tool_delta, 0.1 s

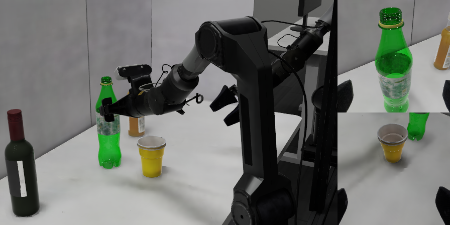R 139 421 1141, -81 55 -20, -24 0 97, 99. L -114 387 1090, -51 36 78, 85 3 53, 98. Camera 575, 0 35 94, 100 0 0

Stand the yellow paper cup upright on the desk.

R500500500500500500501 L483499498501495497501
